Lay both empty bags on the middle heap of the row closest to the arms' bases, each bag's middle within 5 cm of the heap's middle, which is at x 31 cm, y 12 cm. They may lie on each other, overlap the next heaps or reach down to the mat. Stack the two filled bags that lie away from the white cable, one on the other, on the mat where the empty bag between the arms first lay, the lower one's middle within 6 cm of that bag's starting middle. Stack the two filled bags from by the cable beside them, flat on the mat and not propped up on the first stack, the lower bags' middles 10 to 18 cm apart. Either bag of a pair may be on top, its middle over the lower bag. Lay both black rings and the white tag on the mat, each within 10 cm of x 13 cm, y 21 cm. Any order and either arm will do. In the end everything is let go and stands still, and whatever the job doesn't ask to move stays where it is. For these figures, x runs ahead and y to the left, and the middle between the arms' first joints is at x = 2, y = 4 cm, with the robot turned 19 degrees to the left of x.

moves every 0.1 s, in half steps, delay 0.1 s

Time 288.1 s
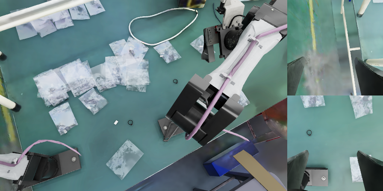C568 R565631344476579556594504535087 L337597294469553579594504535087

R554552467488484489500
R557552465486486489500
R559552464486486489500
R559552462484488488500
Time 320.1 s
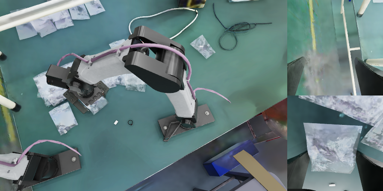C568 R457676313482597515565500576079 L337597294469553579594504535087

R493496505500500502488
R493496505500500502488
R493496503500500502494
R493496503500500502494
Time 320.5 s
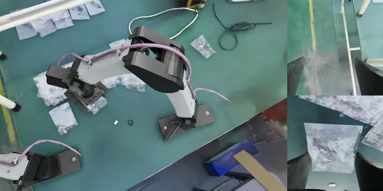C568 R457676313482597515565500576072 L337597294469553579594504535087

R494496501500500502494
R494496501500500502504
R496496499
R498496500
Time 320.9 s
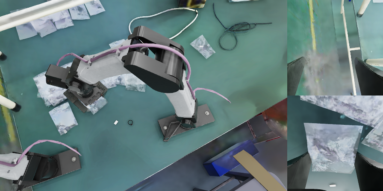C568 R456675313482597515565500576072 L337597294469553579594504535087

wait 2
R487476501501500506500
R475454503502500511500
R480430496501496513500
R490414488501492513500
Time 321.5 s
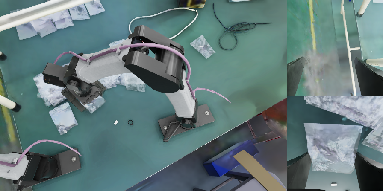C568 R454673314480597515565501576072 L337597294469553579594504535087

R515416468501488506500
R529424453501486504500
R541446435500484502500
R550464429500484500500
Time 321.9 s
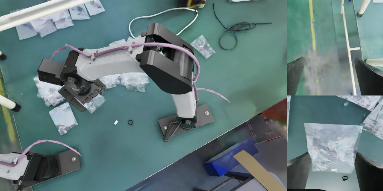C568 R456663310479597514562501579072 L337597294469553579594504535087

R565484426500486498500
R569494425501488496500
R567498427500488498500
R562496430500490498500
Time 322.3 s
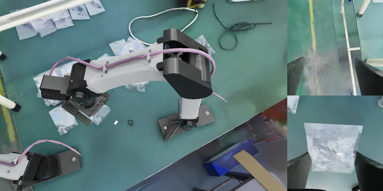C568 R464660297479597512553502585072 L337597294469553579594504535087

R564496432502490498500
R564496432502492500500
R563498434504492501500
R563498436504492501500
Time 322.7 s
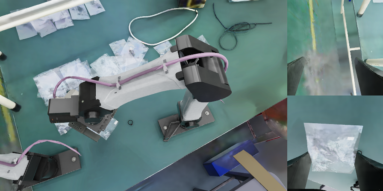C568 R471660285478597509545502589072 L337597294469553579594504535087

R563500436504492499500
R565502438504492499500
R562508440504494501500
R561512444504494501500
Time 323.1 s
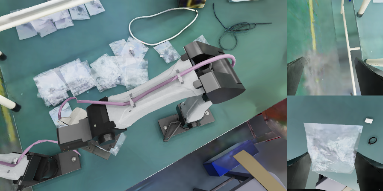C568 R479660272478597507537502593072 L337597294469553579594504535087

R555526453504496501500
R546534465504498501500
R535530481
R524532495
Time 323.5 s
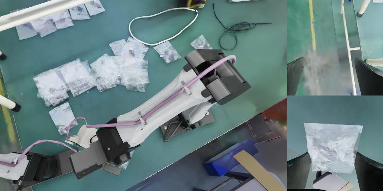C568 R486663262478597506532502595072 L337597294469553579594504535087

R518538504
R519542508
R522536511507500497500
R520534512507500497500
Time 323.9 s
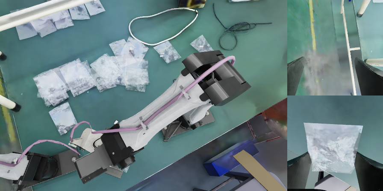C568 R486667260476597505533503594072 L337597294469553579594504535087

R518532512507500497500
R518534512507500495500
R520534512507500495500
R520532512507500497500
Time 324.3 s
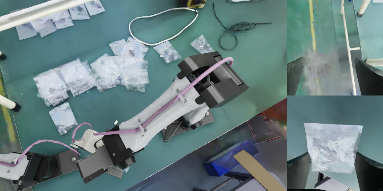C568 R486670260476597505533503594072 L337597294469553579594504535087

R520530512507500497500
R520526512507500497500
R520522512507500495500
R520518512507500495500
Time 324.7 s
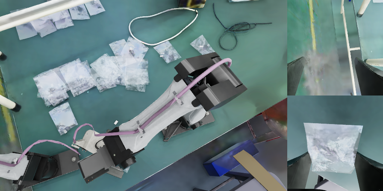C568 R486672260475597505533504594072 L337597294469553579594504535087

R518516512507500497500
R518514512507500497500
R518514512507500497500
R514510509506500499515
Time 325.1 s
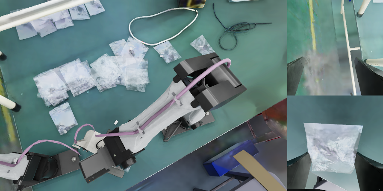C568 R487673261476597506533502594072 L337597294469553579594504535087

R507506508504500499515
R503502505502500500511
hold
hold
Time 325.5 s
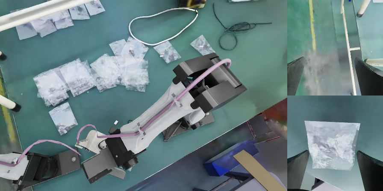C568 R489674262477597508533500595086 L337597294469553579594504535087

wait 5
R486474491494500507500
R471448482491500512500
R459428491491508512500
R447414501494516511500
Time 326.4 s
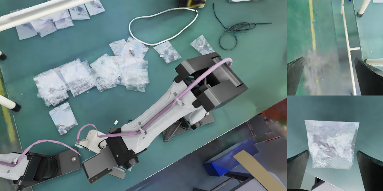C568 R488672262476597508533500594086 L337597294469553579594504535087

R440428522497522505500
R434446539500528502500
R431468546500528498500
R427486546501526496500
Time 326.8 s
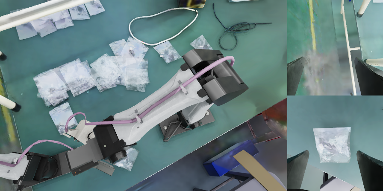C568 R481662266476597510543502590086 L337597294469553579594504535087

R425494545501526496500
R421492542500526500500
R419492542500524500500
R417492541500526500500
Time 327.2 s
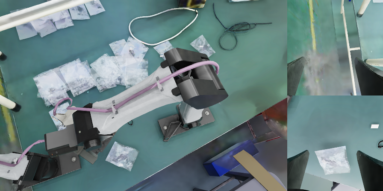C568 R469662273479597514555500583086 L337597294469553579594504535087

R417494543500526500500
R417496545500526502500
R418496546500528502500
R418496546500528502500
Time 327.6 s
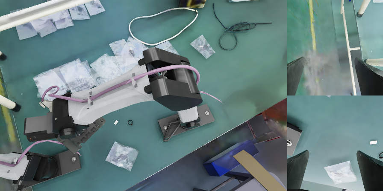C568 R457662279481597516566500575086 L337597294469553579594504535087

R418496546500528502500
R418496548500528502500
R418498550500528500500
R420500548500528500500
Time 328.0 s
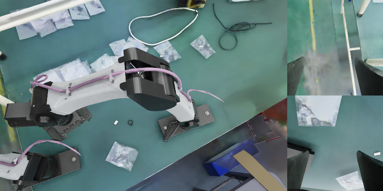C568 R445661286484597518576500565086 L337597294469553579594504535087

R441502536500522502500
R450504532500514502500
R455504529500508500500
R452508531
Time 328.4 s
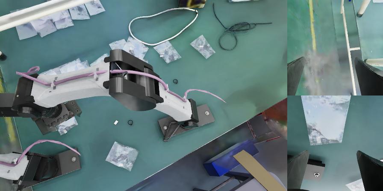C568 R436661291485597520582500558086 L337597294469553579594504535087

R463510529
R475516523
R480518518
R484520515
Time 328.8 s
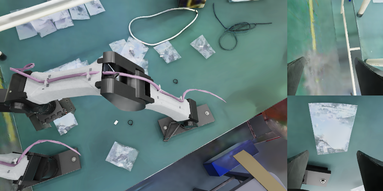C568 R431663294486597520583501556086 L337597294469553579594504535087

R486520515
R484520517
R482518517
R482518517
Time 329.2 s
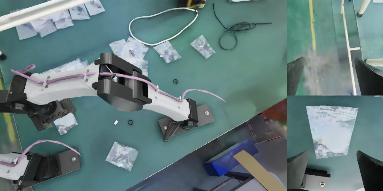C568 R431666294487597520583499556086 L337597294469553579594504535087

R483512515
R485508513
R485504511
R487504512
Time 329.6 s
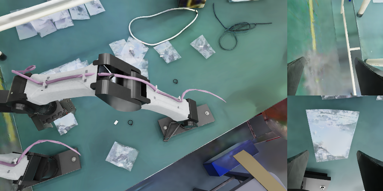C568 R430667295487597520583499556086 L337597294469553579594504535087

R487504512
R487504512
R492504510
R495504505
hold
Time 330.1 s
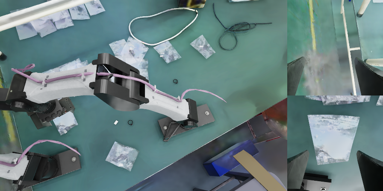C568 R429668296487597520583499556086 L337597294469553579594504535087

hold
hold
hold
R506512491
R510522484
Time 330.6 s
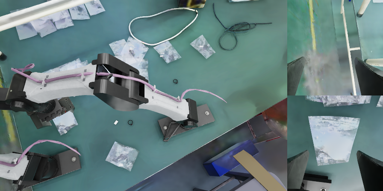C568 R428668296486597520583500556086 L337597294469553579594504535087

R516524483
R523526489499502494500
R515524489
R515522489
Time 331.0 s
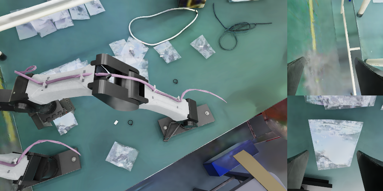C568 R428671296485597520583501556086 L337597294469553579594504535087

R516522491
R518524494
R517528498499502494500
R518528500499504494500
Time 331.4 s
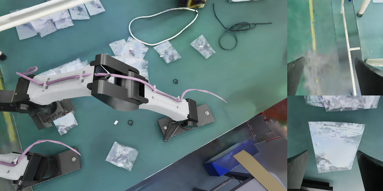C568 R427672296484597520583501556086 L337597294469553579594504535087

R517526498499504496500
R517522496
R518518494499502494500
R515516495
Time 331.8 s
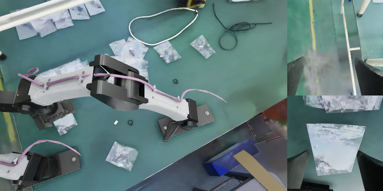C568 R427674296484597520583502556086 L337597294469553579594504535087

R515514495499502494494
R515514495499502494494
R515514495499502496488
R515512495499502496488
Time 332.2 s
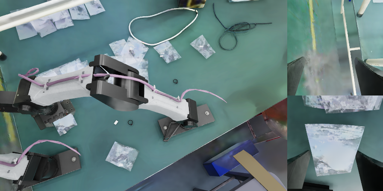C568 R427674296485597520583501556079 L337597294469553579594504535087

R511508496499502496488
R509506498500502498488
R509504498500502498488
R510504500500502498494
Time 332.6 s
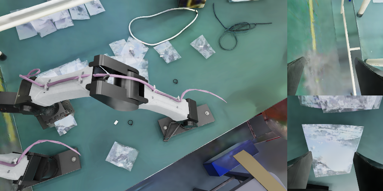C568 R428675296485597520583501556070 L337597294469553579594504535087

R508504500500502498494
R508504500501502496494
R506504499500500498504
R504504499
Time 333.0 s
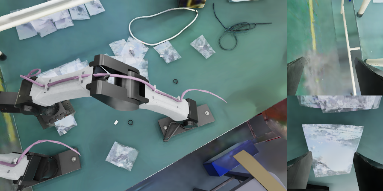C568 R428675296485597521584501555070 L337597294469553579594504535087

R504504499
R504504499
R504504499
R504504499
R504504499
R504504499
R504504499
R504504499
R504504499
R504504499
R492482498500500502500
R482460498498500508500
R485432495500492510500
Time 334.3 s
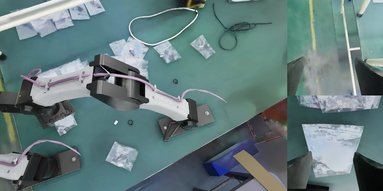C568 R428675296485597521584501554070 L337597294469553579594504535087

R484408488499484514500
R505402478499478512500
R519396469499472512500
R538404459499470512500
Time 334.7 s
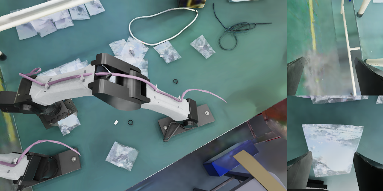C568 R433671296489597520582497557070 L337597294469553579594504535087

R549422453500468510500
R555442453498468508500
R551452452498466510500
R549454451497466514500
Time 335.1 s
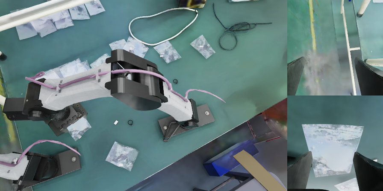C568 R445666289490598519575494566070 L337597294469553579594504535087

R548452449497466516500
R548452447497466516500
R546454447497466516500
R546458447497466516500
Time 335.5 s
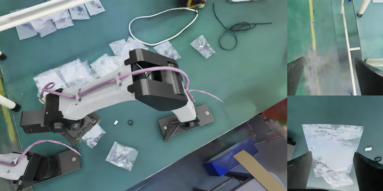C568 R458665282488598517564495576070 L337597294469553579594504535087

R546460447495466515500
R546460447495466515500
R546462447495466515500
R547464445495466515500
